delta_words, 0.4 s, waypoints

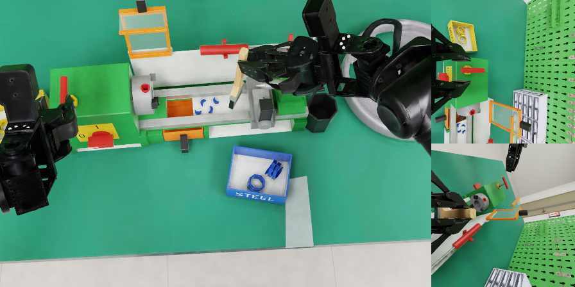R 58 815 453, -85 43 31, 42 18 89, 17. L -267 804 366, -6 63 78, 100 -1 9, 36. Camera 1089, 0 94 35, 100 0 0

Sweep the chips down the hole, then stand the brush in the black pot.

R left 22 down 45 away 14 tipaway 10 ccw 11 tipright 5 close 17 L right 0 open 1
